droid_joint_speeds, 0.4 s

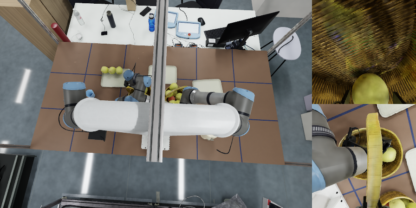R joints 20 -10 79 -131 102 3, 326 132 263, -6 -25 -97, 93 -36 4, 21. L joints -17 -108 -96 -138 -67 -212, 432 147 50, 62 -30 -72, 62 75 23, 87. Camera -171 -12 1587, 29 2 -96, 5 -100 0

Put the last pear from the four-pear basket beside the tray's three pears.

[0.00, 0.00, 0.00, 0.00, 0.00, 0.00, 1.00, 0.00, -0.01, 0.01, 0.02, 0.02, -0.01, 0.46]
